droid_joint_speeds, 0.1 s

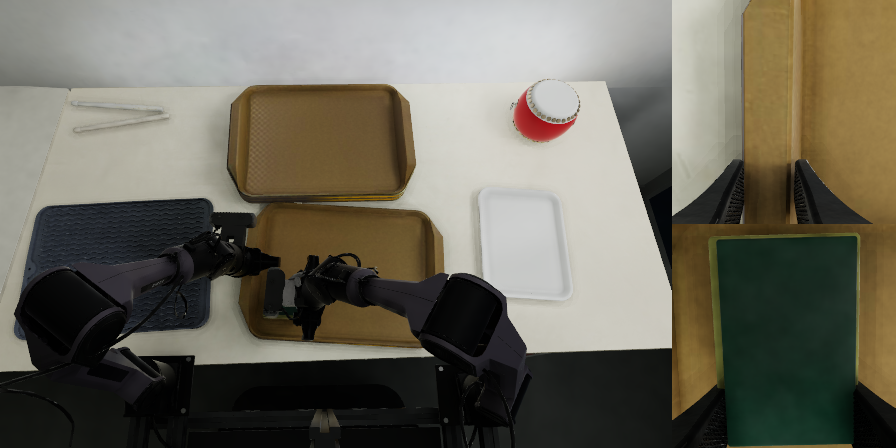R joints 53 114 -60 17 28 -43, 161 40 34, 1 25 -97, 100 -2 0, 57. L joints -35 96 -35 11 18 -41, 244 159 39, 25 -10 -96, -2 -99 10, 27. Camera -12 -13 942, 36 -1 -93, 3 -100 2

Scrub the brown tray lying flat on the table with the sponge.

[-0.45, 0.00, -0.03, 0.13, 0.13, -0.54, 0.85, 0.01, -0.01, 0.01, -0.01, 0.00, 0.02, 1.00]
